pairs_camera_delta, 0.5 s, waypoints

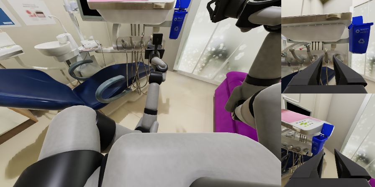R 293 -362 316, -18 -76 62, 94 -31 -10, 30. L 73 -299 461, -1 -94 33, 100 -1 0, 30. Base. Camera 1017, 0 -70 -72

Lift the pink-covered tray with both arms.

R: position x=-12 y=-2 z=+9 rotation rx=+1.1 ry=+7.9 rz=-4.5 grip=+10 | L: position x=-4 y=-45 z=-43 rotation rx=-7.9 ry=-7.8 rz=+1.8 grip=+8 | base forward=+0 left=+0 turn_left=+0.0
